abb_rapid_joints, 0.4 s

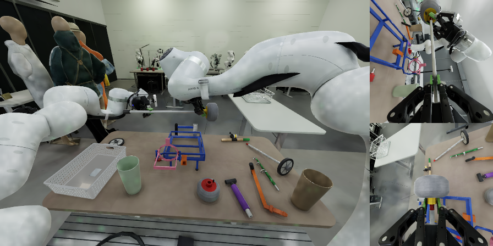R joints 8 23 46 -82 -51 87 148, 567 -89 285, 37 -48 -80, -92 -7 -38, 28. L joints 17 55 -30 -55 -55 54 19, 556 188 284, -72 -70 1, 1 0 100, 12. Camera -102 -27 571, 88 4 -47, 6 -100 1
T_ROB_R: MoveAbsJ [8.1,22.5,45.7,-81.9,-51.3,86.8,147.6], vmax, fine, tool0;
T_ROB_R: g_MoveTo 27.9;
T_ROB_L: MoveAbsJ [16.7,55.2,-29.6,-55.3,-55.0,53.6,19.3], vmax, fine, tool0;
T_ROB_L: g_MoveTo 12.4;

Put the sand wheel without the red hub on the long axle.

T_ROB_R: MoveAbsJ [10.0,24.1,45.5,-79.8,-52.3,85.2,148.2], vmax, fine, tool0;
T_ROB_R: g_MoveTo 0.0;
T_ROB_L: g_MoveTo 0.0;
